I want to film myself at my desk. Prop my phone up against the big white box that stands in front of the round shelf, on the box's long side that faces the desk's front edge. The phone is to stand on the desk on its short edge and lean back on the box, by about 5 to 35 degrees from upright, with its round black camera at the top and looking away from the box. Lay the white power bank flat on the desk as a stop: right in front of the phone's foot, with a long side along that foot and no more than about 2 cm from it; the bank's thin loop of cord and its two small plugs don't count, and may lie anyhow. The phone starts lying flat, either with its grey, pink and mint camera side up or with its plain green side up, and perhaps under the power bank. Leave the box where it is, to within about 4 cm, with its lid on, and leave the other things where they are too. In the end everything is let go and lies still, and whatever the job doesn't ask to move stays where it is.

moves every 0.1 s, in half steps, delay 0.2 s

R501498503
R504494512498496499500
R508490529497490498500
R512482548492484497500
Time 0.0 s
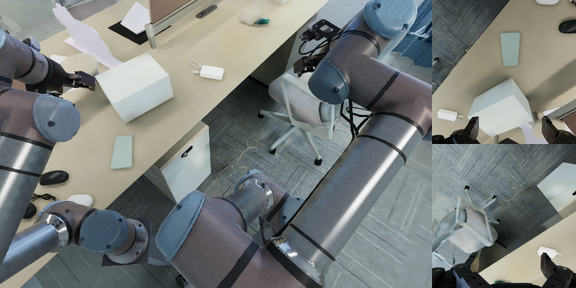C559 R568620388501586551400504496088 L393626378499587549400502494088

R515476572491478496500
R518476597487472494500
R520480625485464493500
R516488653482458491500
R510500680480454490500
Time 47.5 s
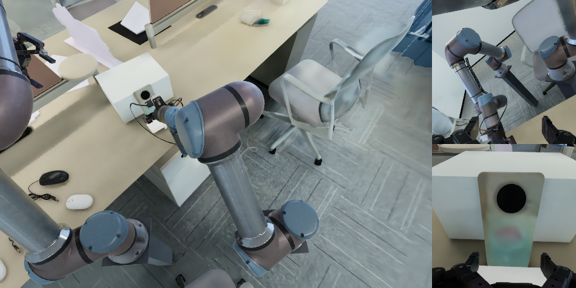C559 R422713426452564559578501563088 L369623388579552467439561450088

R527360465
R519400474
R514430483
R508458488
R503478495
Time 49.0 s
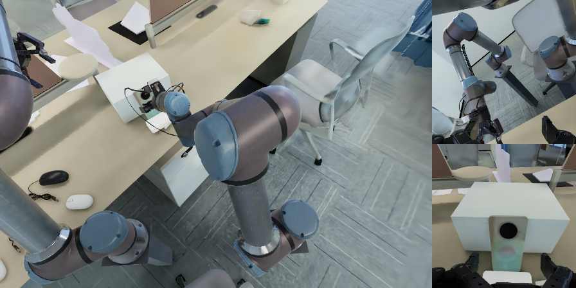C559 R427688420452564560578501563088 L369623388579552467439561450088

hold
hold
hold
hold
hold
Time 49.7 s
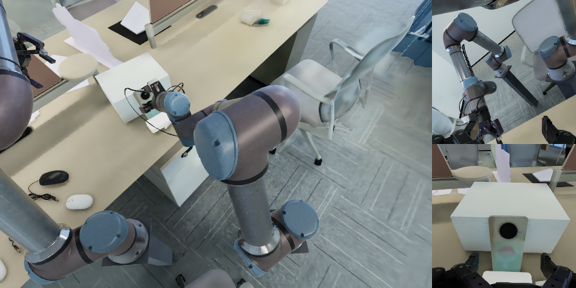C559 R427689420452564560578501563088 L369623388579552467439561450088

done
